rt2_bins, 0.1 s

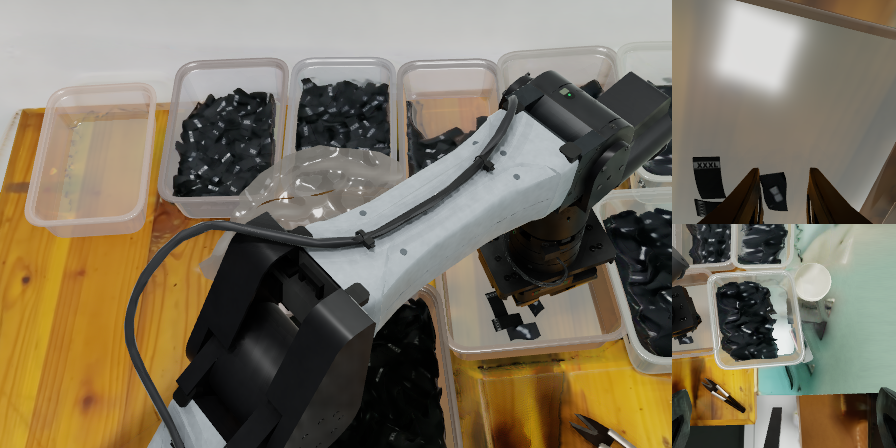R 276 -303 299, 46 3 -89, 3 -100 -1, 98. L 350 -111 18, 3 -4 -100, 35 -94 5, 26. Camera -3 -1 703, 52 10 -85, 6 -100 -8

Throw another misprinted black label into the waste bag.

0 128 128 128 128 128 128 0 128 128 128 128 128 129 188
